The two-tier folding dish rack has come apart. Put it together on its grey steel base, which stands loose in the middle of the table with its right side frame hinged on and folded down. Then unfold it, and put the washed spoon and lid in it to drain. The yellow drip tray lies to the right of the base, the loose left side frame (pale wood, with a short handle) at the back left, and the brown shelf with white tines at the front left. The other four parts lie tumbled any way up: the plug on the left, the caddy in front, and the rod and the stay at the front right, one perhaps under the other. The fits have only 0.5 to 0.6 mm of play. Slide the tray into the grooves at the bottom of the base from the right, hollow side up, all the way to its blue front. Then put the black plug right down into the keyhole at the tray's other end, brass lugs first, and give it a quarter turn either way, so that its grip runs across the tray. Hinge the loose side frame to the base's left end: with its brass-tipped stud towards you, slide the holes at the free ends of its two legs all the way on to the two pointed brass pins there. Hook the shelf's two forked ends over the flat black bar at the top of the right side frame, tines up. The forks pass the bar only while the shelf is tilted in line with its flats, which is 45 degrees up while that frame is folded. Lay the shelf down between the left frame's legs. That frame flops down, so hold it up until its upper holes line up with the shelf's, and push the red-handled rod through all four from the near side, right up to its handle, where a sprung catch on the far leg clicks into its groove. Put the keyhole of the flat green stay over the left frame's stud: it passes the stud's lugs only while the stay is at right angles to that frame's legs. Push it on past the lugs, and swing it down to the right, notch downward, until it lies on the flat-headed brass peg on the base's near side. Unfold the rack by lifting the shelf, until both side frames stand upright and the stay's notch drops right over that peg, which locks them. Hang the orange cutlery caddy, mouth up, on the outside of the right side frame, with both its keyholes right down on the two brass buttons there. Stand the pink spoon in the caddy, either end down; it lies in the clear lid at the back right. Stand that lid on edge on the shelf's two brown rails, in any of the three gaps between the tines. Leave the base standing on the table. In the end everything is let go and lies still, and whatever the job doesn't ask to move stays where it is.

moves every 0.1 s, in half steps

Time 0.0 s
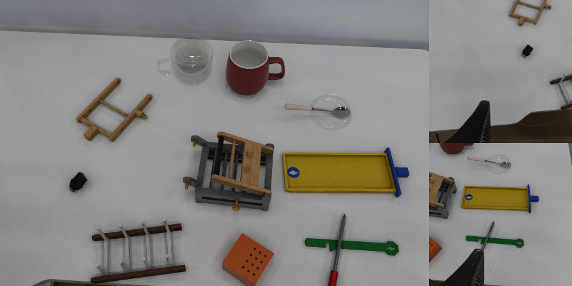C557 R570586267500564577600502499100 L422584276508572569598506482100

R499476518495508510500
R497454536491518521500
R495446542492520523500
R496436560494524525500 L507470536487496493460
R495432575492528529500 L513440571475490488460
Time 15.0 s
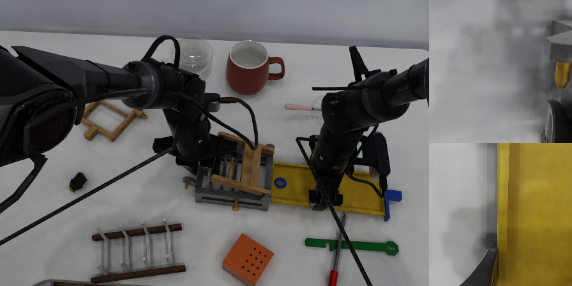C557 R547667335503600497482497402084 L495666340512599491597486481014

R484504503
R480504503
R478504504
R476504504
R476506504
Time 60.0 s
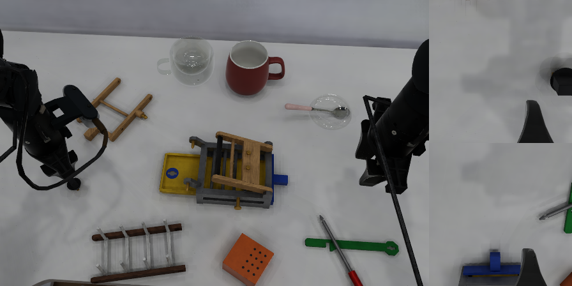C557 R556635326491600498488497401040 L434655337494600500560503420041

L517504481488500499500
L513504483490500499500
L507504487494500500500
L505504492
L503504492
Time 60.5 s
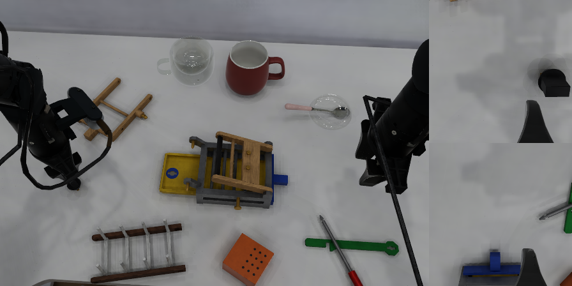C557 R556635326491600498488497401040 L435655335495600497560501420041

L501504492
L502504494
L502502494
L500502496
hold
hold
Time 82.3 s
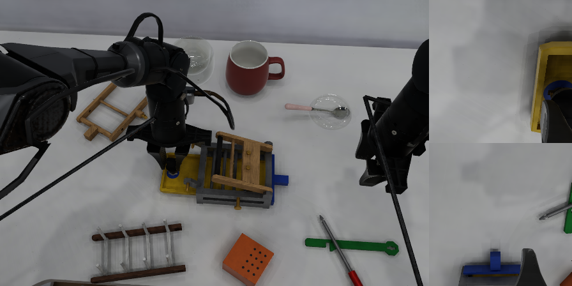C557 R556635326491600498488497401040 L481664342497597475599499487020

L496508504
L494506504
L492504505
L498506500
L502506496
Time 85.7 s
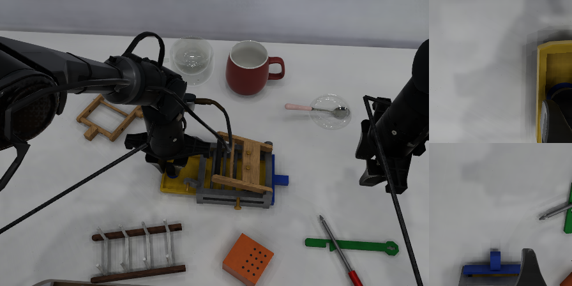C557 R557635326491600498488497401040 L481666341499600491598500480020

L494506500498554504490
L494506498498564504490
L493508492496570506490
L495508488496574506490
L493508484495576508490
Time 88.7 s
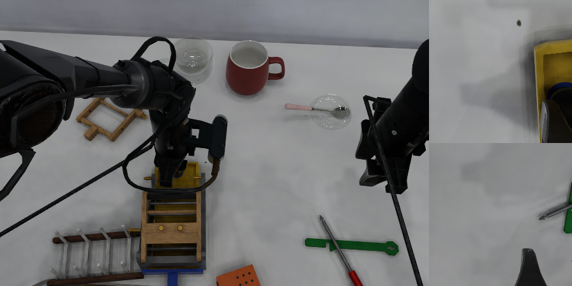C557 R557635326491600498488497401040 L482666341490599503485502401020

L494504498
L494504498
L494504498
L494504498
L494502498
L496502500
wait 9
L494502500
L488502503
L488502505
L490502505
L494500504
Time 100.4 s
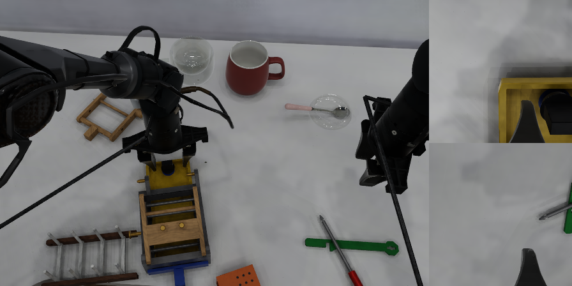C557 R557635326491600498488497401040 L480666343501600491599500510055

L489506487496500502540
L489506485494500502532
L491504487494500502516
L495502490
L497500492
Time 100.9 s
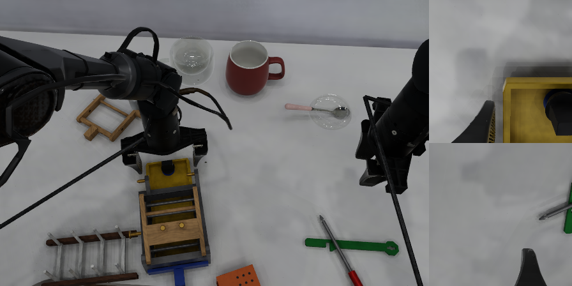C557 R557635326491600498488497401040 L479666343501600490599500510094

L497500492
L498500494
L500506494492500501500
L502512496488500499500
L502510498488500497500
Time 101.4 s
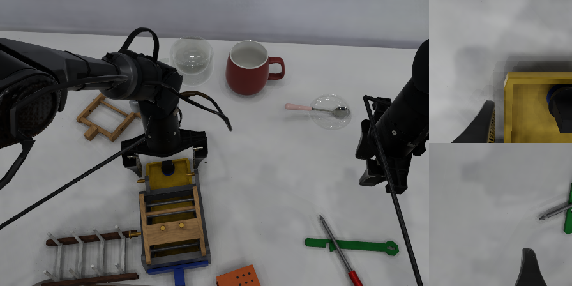C557 R557635326491600498488497401040 L479667341501599485599501510094

L504512500486500497500
L504514502486500495500
L504512502488500497500
L502508500492500499500
hold
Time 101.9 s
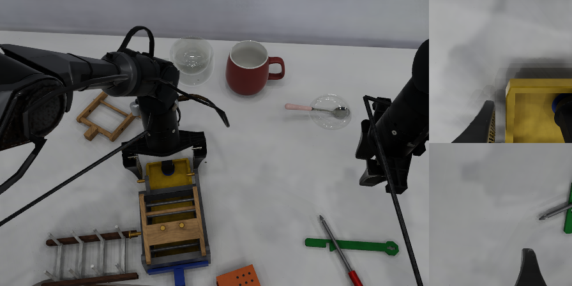C557 R557635326491600498488497401040 L479670341502597477599500511094

L502500504
L502500504
L502498504
hold
L502500502502500500460
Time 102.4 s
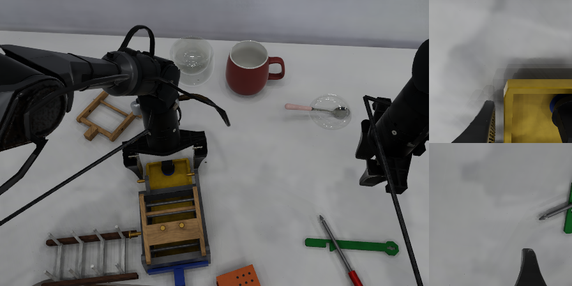C557 R557635326491600498488497401040 L479669341502597477599500511089

L500500502502500500460
L502500502502500498460
L502500500502500500460
L502500502502500500460
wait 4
L505500512500488500490
L508500526500476500490
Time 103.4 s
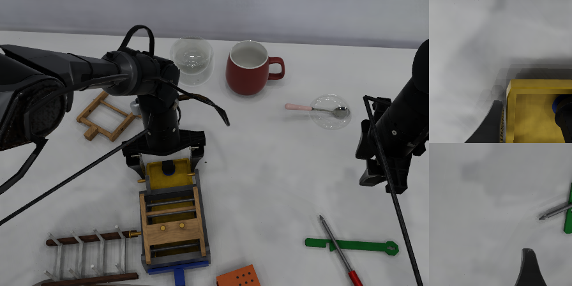C557 R557635326491600498488497401040 L479669341502597476599500511084

L510498533500464500490
L511500541502452498490
L521498543506444496490
L529498546510440493490
L535498548514436493490
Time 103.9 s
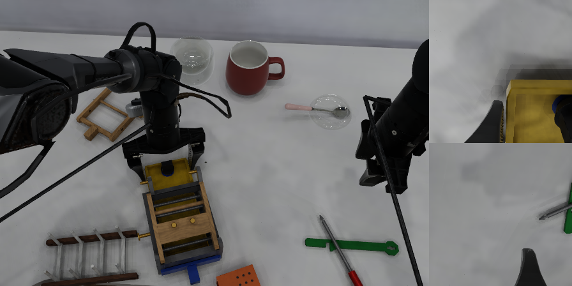C557 R557635326491600498488497401040 L479669341502596471597506525084

L537498547516434493490
L539498547515434491490
L541500547517434491490
L539500545517432491490
L539502543517432491490
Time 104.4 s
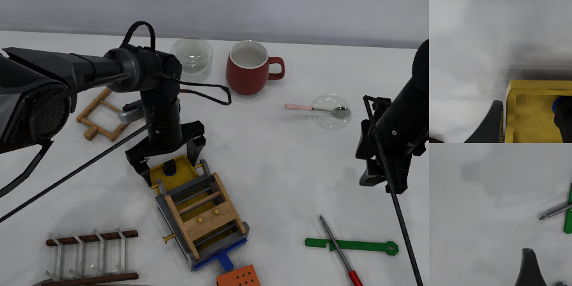C557 R557635326491600498488497401040 L480669340506596472586509550084

L537502541517434489490
L535502542519434489490
L535504544521432488490
L535502546521430488490
L530502550521428488490
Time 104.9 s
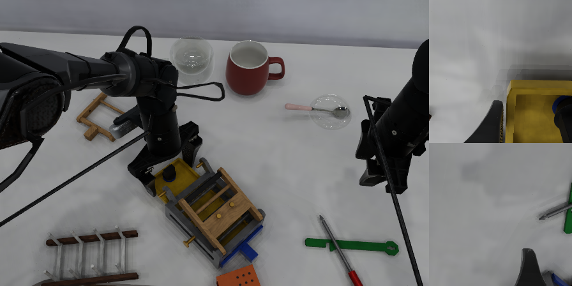C557 R557635326491600498488497401040 L480669337510596475572511569084

L524504554521426488490
L522504557521426488490
L518502559521428488490
L514502561523428488490
L511502563523428490490
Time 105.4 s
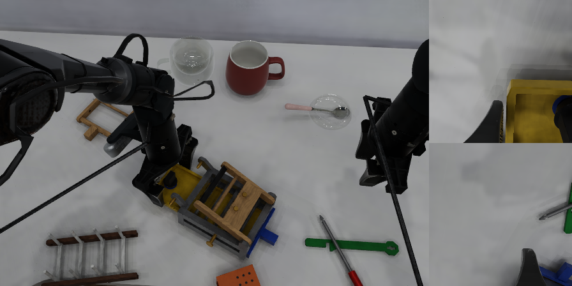C557 R557635326491600498488497401040 L481669334514597479551511585084

L507502566521426490490
L503502570521424490490
L497502574522424492490
L491502577522424492490
L487500577522436492490
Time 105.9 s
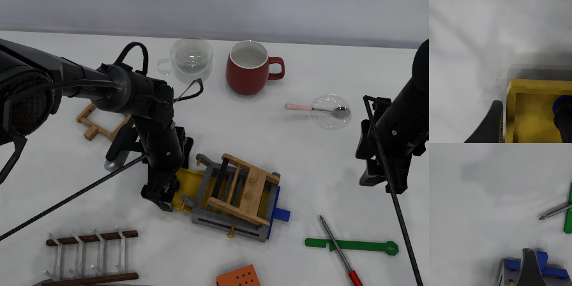C557 R557635326491600498488497401040 L483670334518597486528508596084

L485498575519450491490
L485496569516460493490
L484494563514466493490
L484494561512466493490
L484494561512466493490
L484494563512466493490
L484494561512466493490
L484494563512466493490
L484494563512466493490
L484494561512466493490
L484494561512466493490
L484494563512466493490
L484494563512466493490
L484494561512466493490
L500500500500500500490
hold
L498500506
L496500506
L499494508506498498490
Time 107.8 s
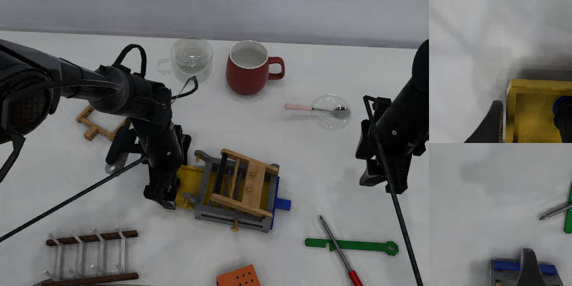C557 R557635326491600498488497401040 L483670335519598490523506597084

L503490508510500495490
L502486506510502493490
L502484506510502493490
L499488512508500495490
L493490517504496498490
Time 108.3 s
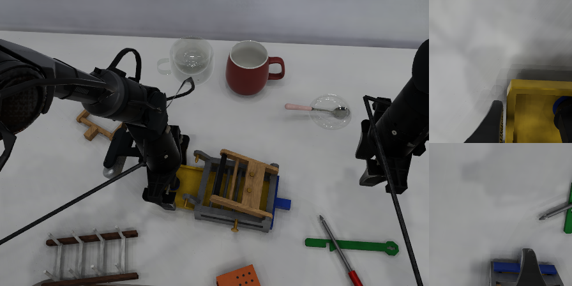C557 R557635326491600498488497401040 L483670335521597494522501597084

L492490523504492500490
L490490529504486500490
L488490535504482500490
L489488543504478498490
L493486547508482497490
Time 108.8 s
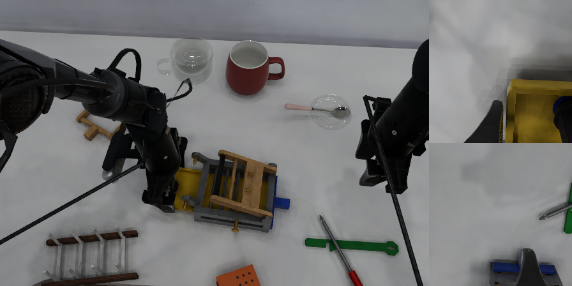C557 R557635326491600498488497401040 L482670333520598491519505598084

L492486555510480497490
L490486559510474497490
L490486559510474497490
L490486561510472495490
L490486563510468495490
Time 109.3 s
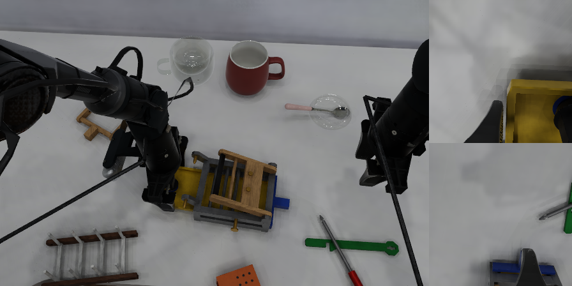C557 R557635326491600498488497401040 L482670334519598491520505598084

L488490563512468495490
L486494563512468493490
L486494561512468493490
L486492561512468493490
L488492563512470495490
L488492561512470495490
L488492561512470493490
L488492561512470493490
L488492561512470495490
L488492561512470495490
L488492561512470493490
L488492561512470493490
L488492561512470495490
L488492563512470495490
L488492561512470493490
L500500500500500500490
hold
L498500506
L498500506
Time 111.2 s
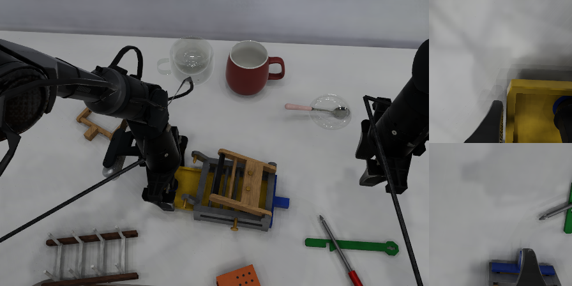C557 R557635326491600498488497401040 L482670334519598490520506598084

R478518504500502500495 L498500506502498500514
R454538505500504500495 L498500506502498500507
R436554507502506502500 L498500506
R444546508502506502500
R444548508502506502500
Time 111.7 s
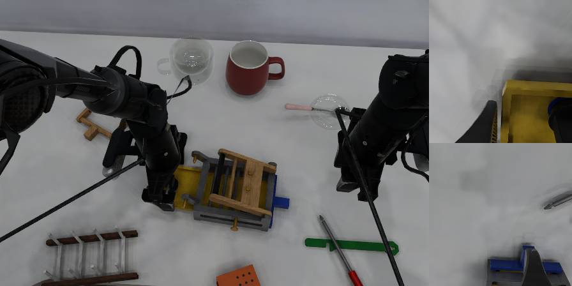C557 R549641326492600499486497401036 L482670335520598492518505598091

R440552508502508502500
R434556509502508502500
R449544510502508502500
R455536509502506502500 L502498500
R461532509502506500500 L502498500502502498500
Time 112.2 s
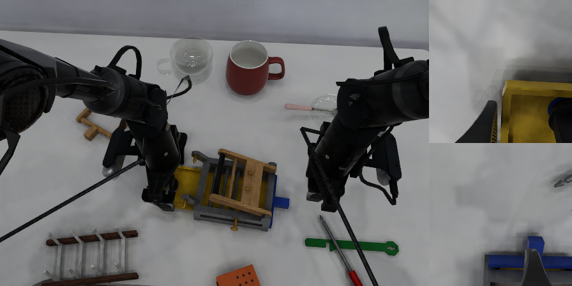C557 R539650326492600498483497402036 L482670335520598492518505598091

R460532507 L502498502
R466528506 L502498502
R472524506500504502500 L502496502504502498500
R478520506 L502496502
R478518506 L502496502
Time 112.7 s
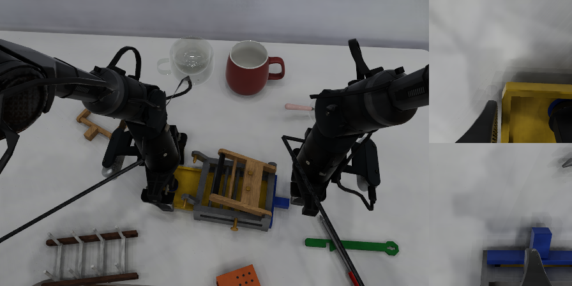C557 R534655327492600498481497402036 L481670335520598492519504598091

R478516504 L502496502
R480516503 L502496504
R480516505 L502496504504500498500
R484512505 L502496502506502496500
R488508503 L502494504508502495500
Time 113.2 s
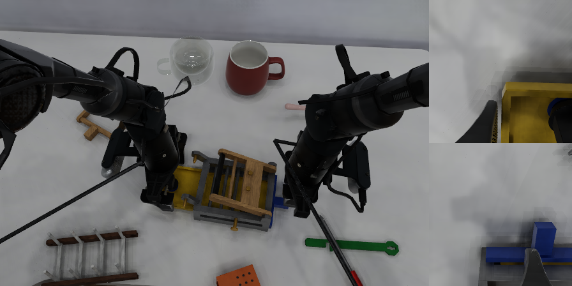C557 R532657327492600498481497402036 L482670335521598494520502598091

R492506503 L502496504506502496500
R494506502
R494506502
R494506502
R494504502
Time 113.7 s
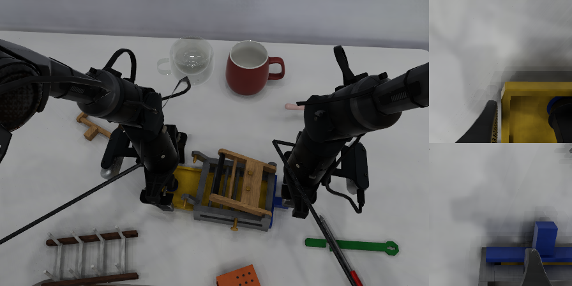C557 R531658327491600499480497402036 L482670335522597495521500598091

R496502502
hold
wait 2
R498518500500502498500
R496538502
R494554502
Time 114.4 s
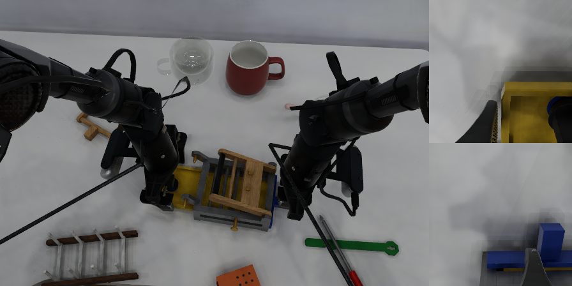C557 R530662327492600499479497402036 L482670335523597495521500598091

R494558500
R496538500502498498495
R498516502502498500495
R500502502502498500492
R500498502502498500492
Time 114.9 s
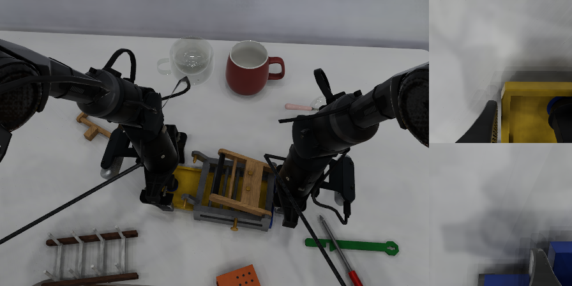C557 R530668327492600499479498402027 L482670335523597495521500598091

R502498502500498500492
hold
hold
hold
hold
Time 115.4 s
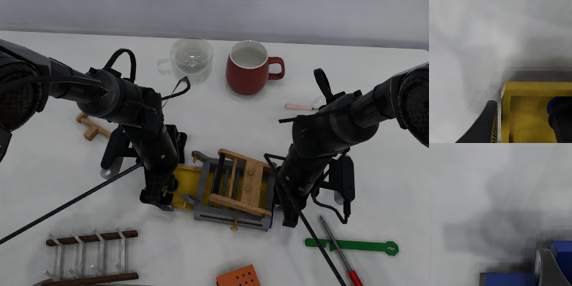C557 R530668328492600499479498402021 L482670335523597495521500598091

hold
R503500510 L496500506500498502500
R507500518500496498500 L493502511500496502500
R508500526500494498500 L493502517500492502500
R509500535500492498500 L494500523500490502500
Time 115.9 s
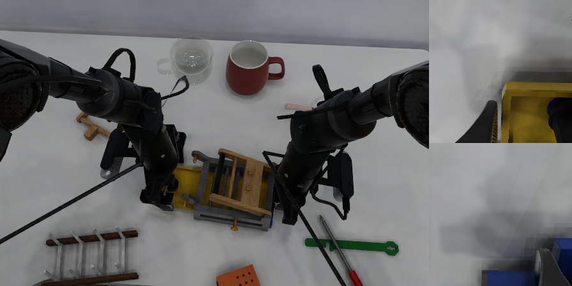C557 R529668328493600497481495402021 L481669336523597495519500598091

R509498543502490500500 L494502527500490502500
R510498555504488500500 L496502528500490500500
R510496561508488501500 L496502526500490500500
R510494561510490501500 L496504522500490502500
R508494558510492501500 L493504517498492502500
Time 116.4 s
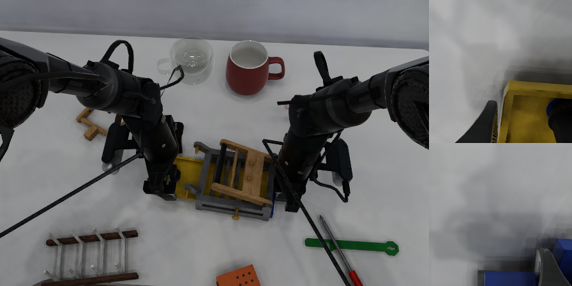C557 R530669333493600493488492401021 L482669340524597498511499599091

R508494552510492501500 L495506512498494502500
R508494550510494501500 L495506510498494502500
R505494548510494501500 L495506510498494502500
R505494544510496499500 L495506508
R505494544512494499500 L495506508
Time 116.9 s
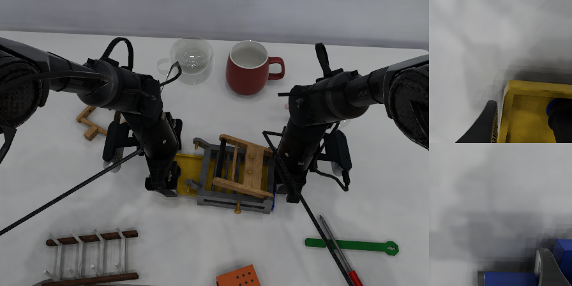C557 R530669336493599492491491401021 L482669342524597499508500600091

R505494546512494501500 L495506508498498504500
R505494542512496501500 L494506506
R505494538512498501500 L494506506
R504494534512500501500 L494506504
R504494532512500501500 L494506502
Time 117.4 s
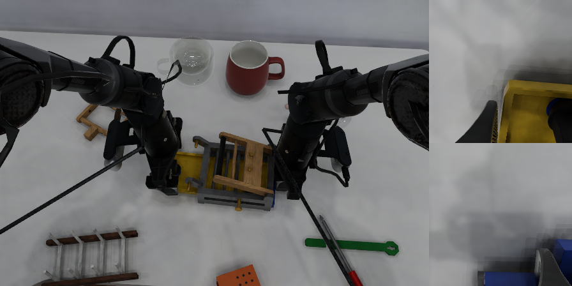C557 R530669338493599492493492401021 L482669343523597498507500600091

R504494532512500501500 L494506502
R504494532512500501500 L494504502
R504494530510500501500 L494504502
R504494528510500501500 L496504502
R503496518506500502500 L496504500
